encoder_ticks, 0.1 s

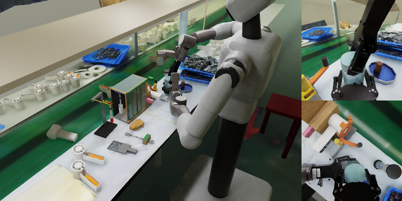R joints 76 51 -87 -106 107 60 -33, 441 -139 105, 28 21 -94, 62 -78 1, 63. L joints -17 17 62 -84 -24 -4 6, 437 -138 50, 63 -76 -14, -77 -64 0, 65. Camera -187 1022 825, 46 -69 -56, -84 -55 -1
2914,2629,1053,837,3268,2731,1676,63,1852,2241,2758,1096,1780,2007,2119,65

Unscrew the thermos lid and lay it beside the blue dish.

2949,2634,1015,851,3101,2752,1880,22,1852,2242,2759,1096,1780,2007,2117,24
